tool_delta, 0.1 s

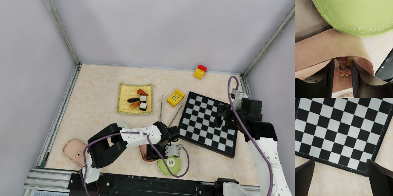R 379 739 340, 4 77 64, 100 1 -6, 86. L 30 922 223, 0 98 -19, -4 -19 -98, 28. Camera 943, 2 85 53, 100 -2 0

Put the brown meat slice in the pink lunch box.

R500500500500500500500 L500498501501500500472
